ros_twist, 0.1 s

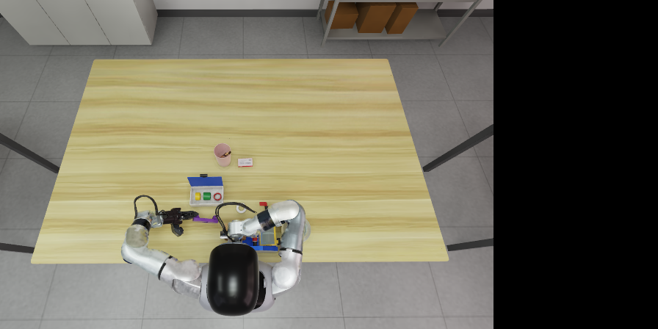R 159 15 92, 4 6 -100, 6 -100 -5, 79. L 238 178 89, 22 -84 -49, -1 -51 86, 12. Camera 14 -26 1101, 40 0 -92, 0 -100 0

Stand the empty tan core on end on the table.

right_twist: {linear: {x: 0.038, y: -0.001, z: -0.002}, angular: {x: -0.02, y: 0.01, z: 0.00}}
right_gripper: {position: 0.072}
left_twist: {linear: {x: 0.000, y: 0.000, z: 0.000}, angular: {x: 0.00, y: 0.00, z: 0.00}}
left_gripper: {position: 0.005}
